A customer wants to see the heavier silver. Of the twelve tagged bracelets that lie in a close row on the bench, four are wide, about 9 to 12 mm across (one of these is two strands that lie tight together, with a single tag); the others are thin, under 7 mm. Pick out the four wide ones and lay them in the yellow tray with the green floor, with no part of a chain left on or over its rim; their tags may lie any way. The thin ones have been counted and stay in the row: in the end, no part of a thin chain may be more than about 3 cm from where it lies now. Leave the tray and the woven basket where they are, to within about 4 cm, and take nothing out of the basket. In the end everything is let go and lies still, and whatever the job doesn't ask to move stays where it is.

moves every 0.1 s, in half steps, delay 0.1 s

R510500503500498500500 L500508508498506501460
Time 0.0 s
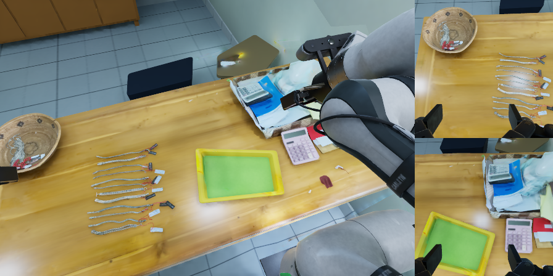C555 R560622366485588546595501530089e594573218 L389621308486588545596500529089e454572172

R520500503500494500500 L502516517498512501460
R540498506500488500500 L501534535493524504460
R558498509500482500500 L502546554492532506460
R583494514501474498500 L504566578488546507460
R601490516501470498500 L504584594483556508463
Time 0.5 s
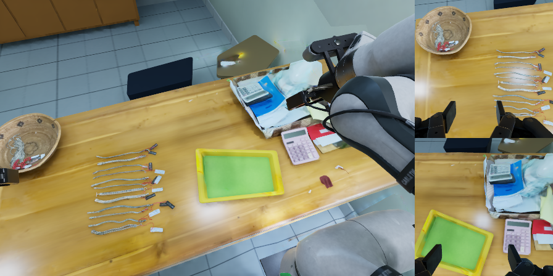C555 R565622367481587545593502537089e596573219 L390627313490590543599504516050e448566178

R618490516499464498500 L501594606481564509473
R627490519497462497500 L497598613479568511482
R631490520497460497500 L494598618478568513491
R630490524497458497500 L491598620478570513500
R630490526497456497500 L489600621478570515500
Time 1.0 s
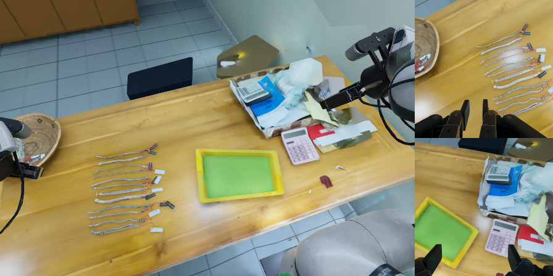C555 R585621369472586542584502554089e602573221 L392643327500594535597508478022e433552195

R630492526495456495500 L487602621478570515500
R628492525495458495500 L487604619479568515500
R626492525495458495500 L489606619480568513500
R614492524495462495500 L492608618480568511500
R604492521497466495500 L492610616480568511500
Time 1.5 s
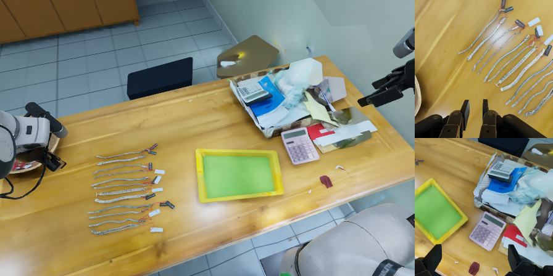C555 R607621372462586534568501573089e612570231 L392663344504598520577510437022e422545229

R589492517497472495500 L493612614480568511500
R575492513497476495500 L493614612480568511500
R558492509497480495500 L495616606480568511500
R546494506497484495500 L498618601481568509500
R530496504497488495500 L502610587484552506500
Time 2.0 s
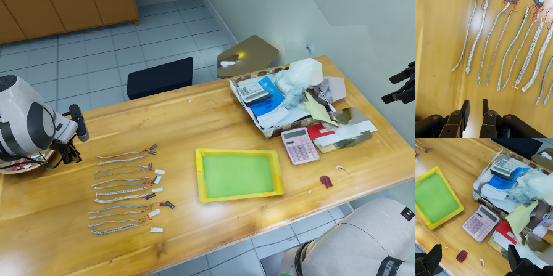C555 R621620375458586528556501583089e619569240 L391686362501600505539505408022e423553263

R522496502497492497500 L503600575487536503500
R516498500497494497500 L501580560492520500500
R515498500497496497500 L497564549497512497500
R513500499497496497500 L497542536499506496500
R513500499 L496526530
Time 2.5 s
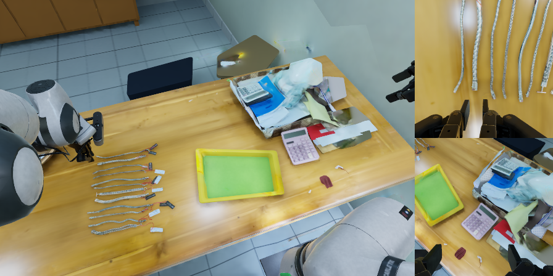C555 R622620375458587527555501584089e619568242 L392701370498600499524499403022e424563280

R511500499 L498512524
R508498500 L501502519
L504498516
L505496514
L505498512
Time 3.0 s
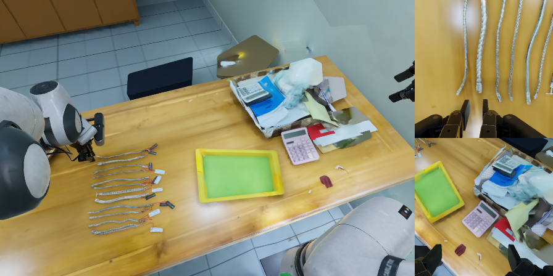C555 R624620375459588525554501584089e620568243 L391704372498600498524499403022e423566283

L503498511
L502498509
L500500506
hold
hold
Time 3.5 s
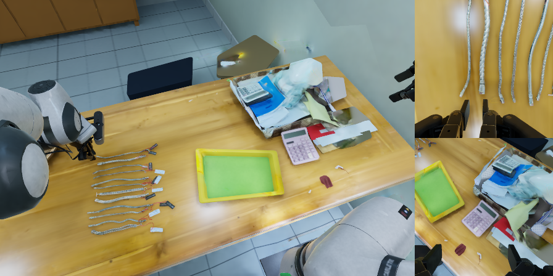C555 R624620375459588525554501584089e620567243 L392703373500600500523500403022e423566283

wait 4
L515504500
L527510499500498500500
L544520499500496500500
L554528498499494502500
L544538497501492502500
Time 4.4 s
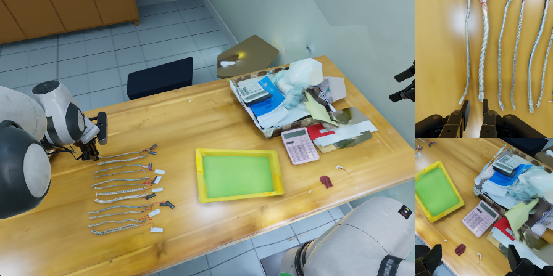C555 R624620375459588525554501584089e620567243 L395705374501600499523499403022e423567284

L530544495501492502500
L514544493501492502500
L502538492501494504500
L500528494501494504500
L501520496501494502500
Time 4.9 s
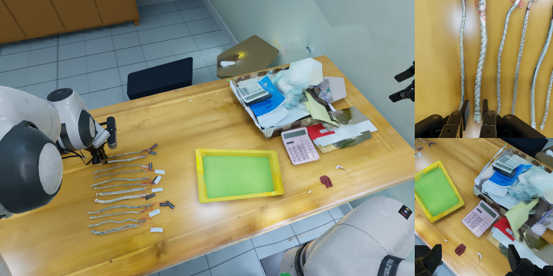C555 R624620375459588525554501584089e620567243 L400712373501600499524498403022e424570287

L502514499501496502500
L502510501
L502506501
L502504501
hold
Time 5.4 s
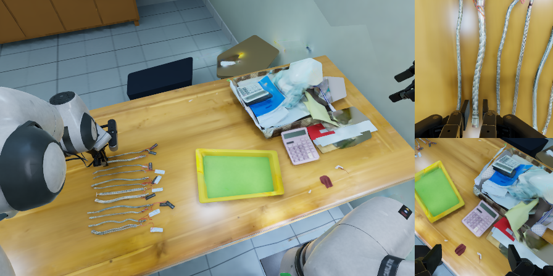C555 R624620375459588525553501584089e620567243 L400715373501600498525498403022e424571288

hold
hold
hold
hold
hold
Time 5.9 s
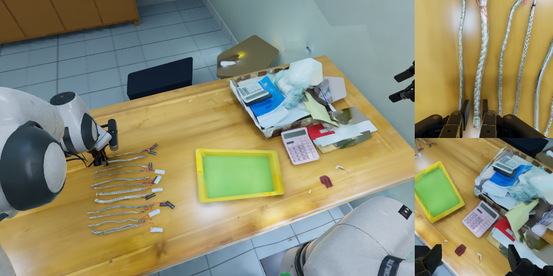C555 R624620375458587525553501585089e620568243 L400715374501600499526499403022e424571288

L501500496
L501500496
hold
L499498498
L497498497
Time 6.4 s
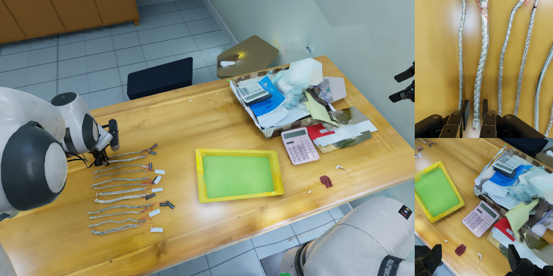C555 R624620375458587525553501585089e620568243 L400715374500600499526499404022e425571288

L497498497
L497498497
L497498497500500500478
L497498497500500500478
L499498496500500500481
L499498496500500500490
L501484496499500502493
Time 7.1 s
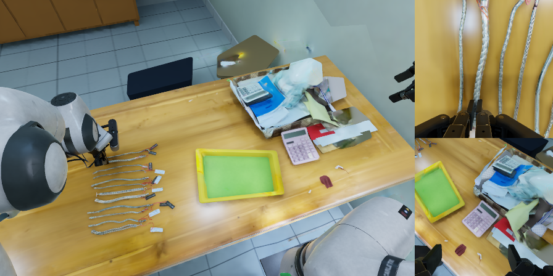C555 R624620375458587525553501585089e620568243 L400715374500600500527500404008e425571288

L501472496499500504493
L505438497498500506493
L511408499497500510493
L527368499497500512493
L542340497495500513493
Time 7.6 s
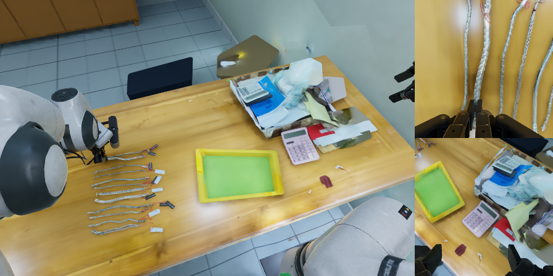C555 R624620375458587525553501585089e620568243 L400709375496600501527502404008e427568285

L565326496494500515493
L580322496492500516493
L596332498492498516493
L604342505493498519493
L610358512494498515493
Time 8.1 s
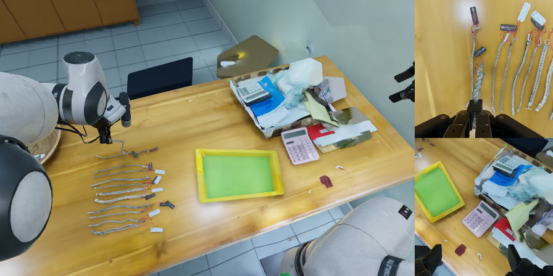C555 R624620375458587525553501585089e620568243 L415680376487599499526502403008e432557272

L615370520496498509493
L604394521495498505493
L589412521495498505493
L561436518495500505493
L543452516495500505493
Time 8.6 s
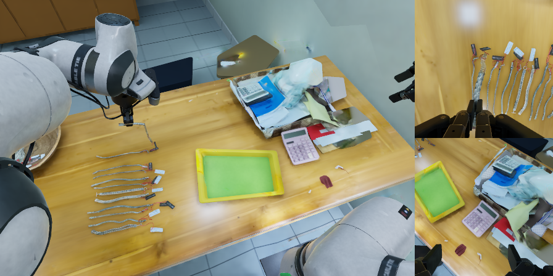C555 R624620375458588525553501585089e620568243 L437659379485599499526503404008e437554266

L520470511495500505493
L506480510495498505493
L497488510497498505493
L496492509497498505493
L496492509497500505493
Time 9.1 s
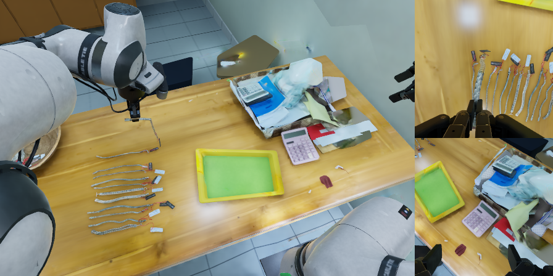C555 R624620375458587525554501584089e620568243 L442655379484599498527503404008e438554266

L496492509495500505493
L498492508
L498494508
L498498506
L497500503
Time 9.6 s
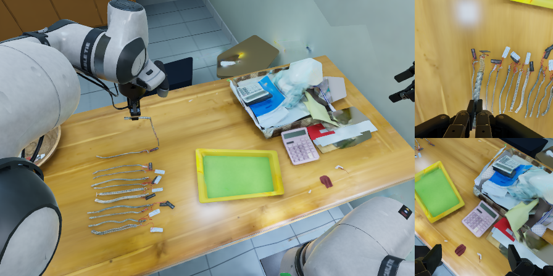C555 R624620375458587525554501584089e620568243 L442654380482598496526501404008e438555268

hold
hold
hold
hold
hold
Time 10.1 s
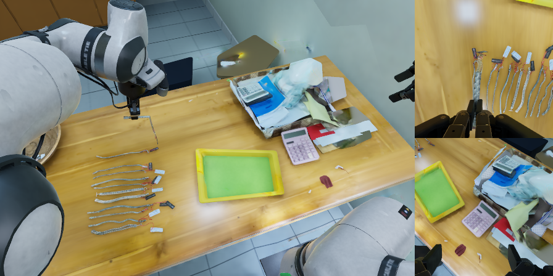C555 R624620375459588525554501584089e620568243 L441654381482598496527501404008e438556268

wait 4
L510500494
L519500491
L541500480
L560500470501498498493
L588500457
L609500446503496497493
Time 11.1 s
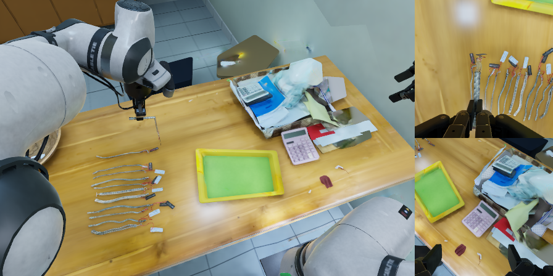C555 R624620375459588525554501584089e620568243 L447655380483598496526501403008e439555268

L636502432503496497493
L652502426501494496493
L665504423502494494493
L669506424502494494493
L672508429502494494493
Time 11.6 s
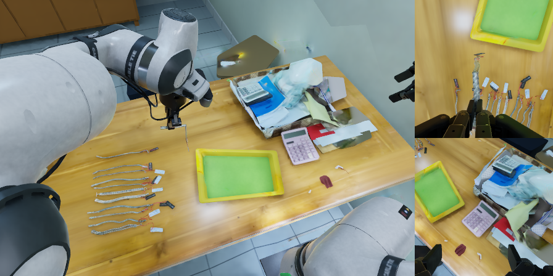C555 R624620375459588525554501584089e620568243 L475655370484599497527501404008e444554264

L672510434500492494493
L676512443500492492493
L680514454498492491493
L686518468498492491493
L692522478498490493493
